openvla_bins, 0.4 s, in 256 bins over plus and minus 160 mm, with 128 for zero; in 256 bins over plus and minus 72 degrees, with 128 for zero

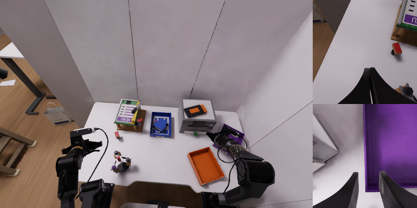R 395 231 958, 28 22 94, 81 47 -35, 24. L -337 184 728, -18 -10 98, 97 -17 16, 0. Camera 972, 2 -62 -79

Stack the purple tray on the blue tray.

133 133 154 128 128 128 61 128 128 128 128 128 128 0
